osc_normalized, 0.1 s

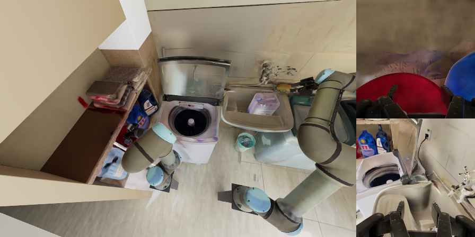R 695 -518 401, 25 79 -55, 95 -30 0, 49. L 279 640 217, 21 89 -41, 97 -23 1, 73. Camera -57 42 1073, 50 20 -84, 21 -97 -10

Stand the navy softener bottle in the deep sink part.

[0.000, 0.000, 0.000, 0.000, 0.000, 0.000, -0.14, 0.100, -0.119, 0.067, 0.039, -0.028, -0.145, -0.66]
